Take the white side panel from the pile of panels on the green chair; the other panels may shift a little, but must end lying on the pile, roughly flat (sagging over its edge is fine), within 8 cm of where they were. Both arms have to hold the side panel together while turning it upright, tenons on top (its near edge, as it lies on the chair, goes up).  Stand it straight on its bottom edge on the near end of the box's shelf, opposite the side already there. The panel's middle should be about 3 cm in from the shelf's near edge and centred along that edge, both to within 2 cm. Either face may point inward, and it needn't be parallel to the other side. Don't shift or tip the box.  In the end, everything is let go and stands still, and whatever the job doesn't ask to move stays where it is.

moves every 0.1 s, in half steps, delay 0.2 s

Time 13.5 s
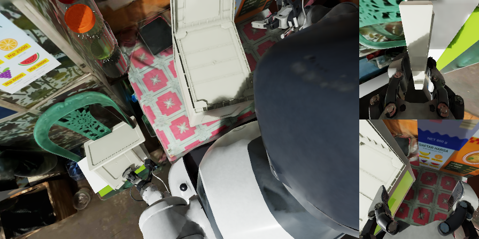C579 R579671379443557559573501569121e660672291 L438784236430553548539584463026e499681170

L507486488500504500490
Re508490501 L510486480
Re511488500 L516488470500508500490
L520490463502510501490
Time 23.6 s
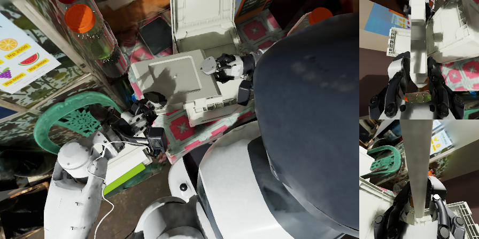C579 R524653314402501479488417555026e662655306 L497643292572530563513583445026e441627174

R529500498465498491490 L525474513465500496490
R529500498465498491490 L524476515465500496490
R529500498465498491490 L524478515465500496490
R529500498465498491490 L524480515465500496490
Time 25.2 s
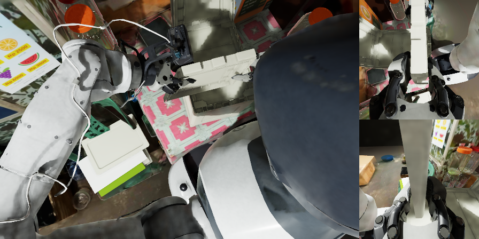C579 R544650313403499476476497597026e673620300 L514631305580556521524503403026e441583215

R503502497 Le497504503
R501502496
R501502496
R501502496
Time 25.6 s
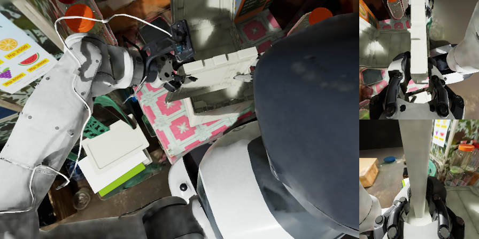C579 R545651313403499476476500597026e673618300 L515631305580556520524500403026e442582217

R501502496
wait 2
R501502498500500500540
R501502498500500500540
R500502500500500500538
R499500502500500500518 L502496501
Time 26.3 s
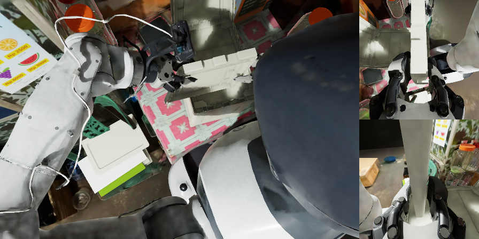C579 R545651312403499475475500597058e673618300 L514632305579558520524501403026e442582217

R499500502500500500505 L502496501
hold
hold
hold
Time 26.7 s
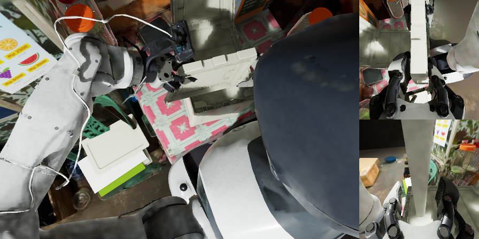C579 R545651312403499475475500597069e673616299 L515631305580557520524500403026e442582217

R511500504
R523500506
R541504511
R552502515
R563506521500506496500 L508502501
R568506523500510496500 L515506499e492514505
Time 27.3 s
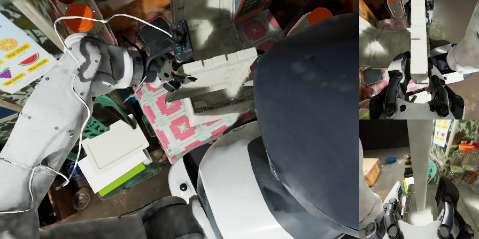C579 R554650314403499475475500597069e672607296 L515631305580557520524500403026e441583218

R551506517501506496500 L514506497e490516505
R550506521500510494500 L522506493
R561506525500514494500 L532510495
R550508521500512494500 L528510493
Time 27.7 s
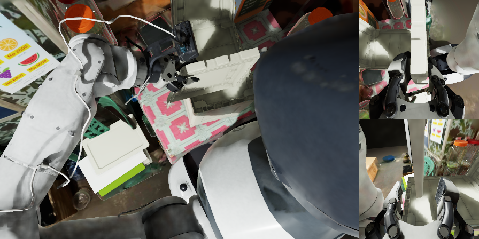C579 R563651317402501480480501598069e671598291 L517632305580557521525501403026e441584218

R549508523501516492500 L535512492
R559508526502522490500 L548516492
R544508520501516492500 L540514491e498506516
R542508520501516492500 L538514490e497508518
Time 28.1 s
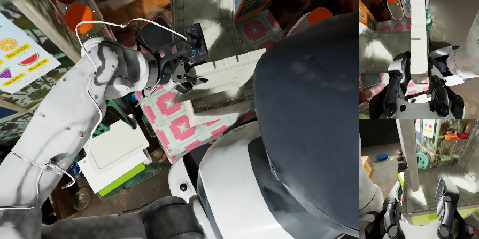C579 R576653323400507493493501600069e668589284 L526634304580557520524500403026e441584221

R550506525501520492500 L543514493
R544506520501518492500 L538514490
R535504515500514494500 L529514491
R531504514500512496500 L525512495
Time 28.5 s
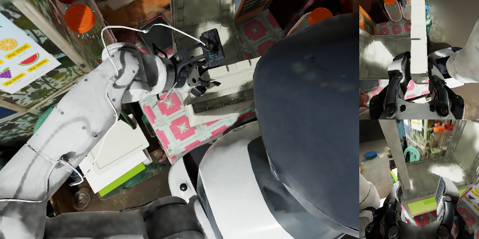C579 R583654326401512504504501600069e666584279 L532636303580557520524500403026e442584224

R529504515500512496500 L526512493
R517502511501508498500 L515508495
R514500507501506498500 L510510495
R514500507501506498500 L511512498
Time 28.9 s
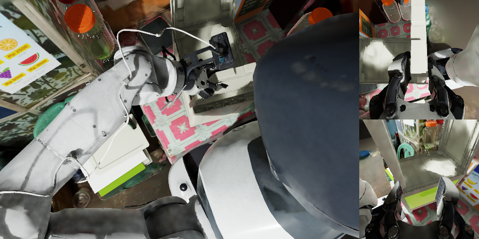C579 R588655329402515511511501599069e664581277 L536638303580557520524500403026e443583226

R516500508501506496500 L512512496
R509500505 L508512496
R503498503 L503512497e493514508
L501510496e493512506
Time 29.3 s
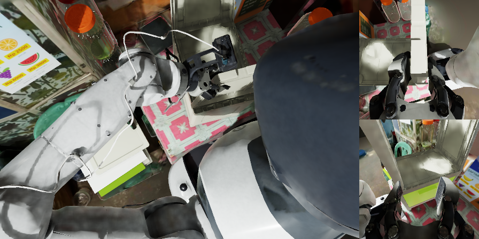C579 R591656330402517514514501599069e664580275 L538640303580557520524500403026e443584227

L501508498
L501510498
L501510498
L501508498
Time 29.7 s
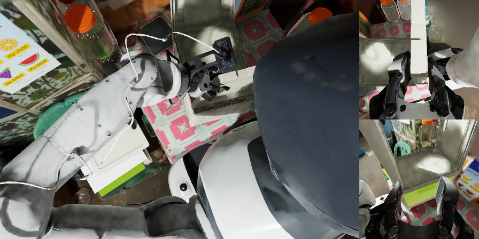C579 R591655330402517514514500599069e664580275 L538642303580557520524500403026e442585228

L501506498
L501504498
hold
hold
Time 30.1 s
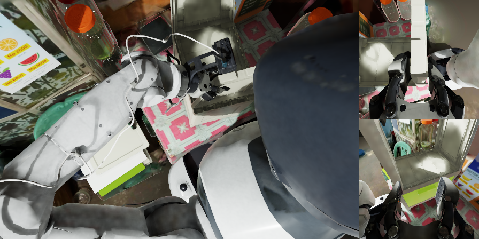C579 R591655330402517514514500599069e664580275 L538642303580557520524500403028e442585228

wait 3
L501502498499502502538
L500502500499502502538
L500502500500500500532
L497500501500500500513
hold
hold
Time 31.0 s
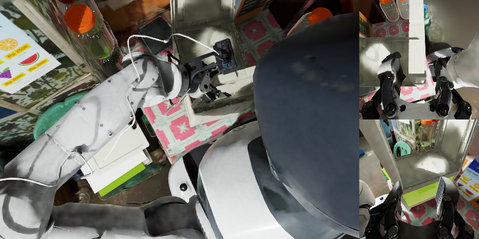C579 R591655330402517514514500599069e664580275 L538643302580557519523500403063e442585228

hold
hold
L494494498
L488490498
L477482498502500501507
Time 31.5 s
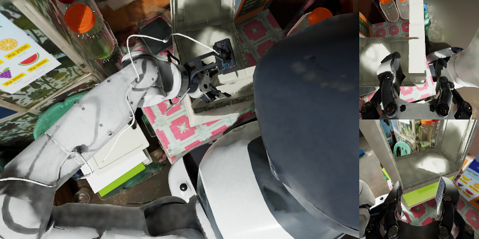C579 R591655330402517514514500599069e664580275 L538643302580557519523500403063e442586227

L470478495502498501507
L458474493501498498510
L448474489501500498506
L440476490502498501507
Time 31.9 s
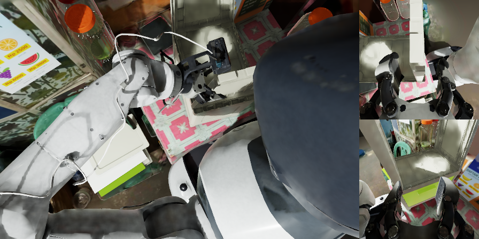C579 R591655330402517514514500599069e664580275 L532639300580557518522500403071e440586222

L436480489
L442486489
L448492491
L458498493e485530477
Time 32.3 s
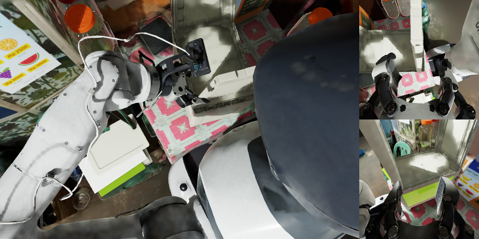C579 R591655330402517514514500599069e664580275 L519635297580557519523500403078e437590214

L465500496e487528482
L484498496
L496498500
hold
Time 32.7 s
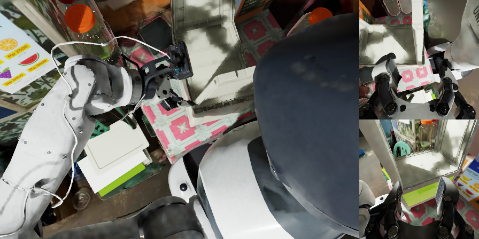C579 R591655330402517514514500599069e664580275 L513635296580557520523501403078e436593210

hold
hold
hold
hold
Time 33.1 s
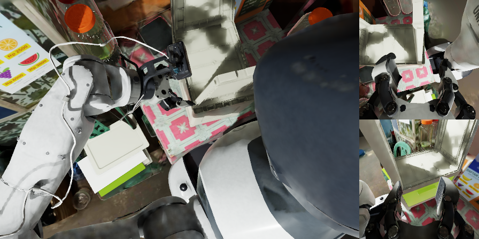C579 R591655330402517514514500599069e664580275 L513635296580557520523501403078e435594210

hold
hold
hold
hold
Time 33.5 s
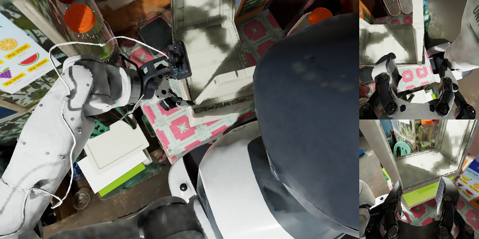C579 R591655330402517514514500599069e664580275 L513635296580557520523501403078e435594210

hold
hold
hold
hold
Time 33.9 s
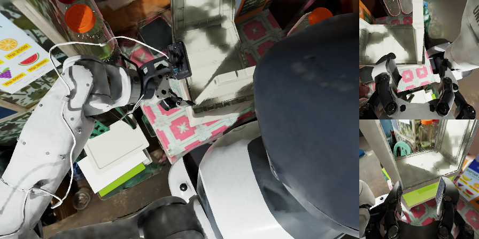C579 R591655330402517514514500599069e664580275 L513635296580557520523501403078e435594210

done
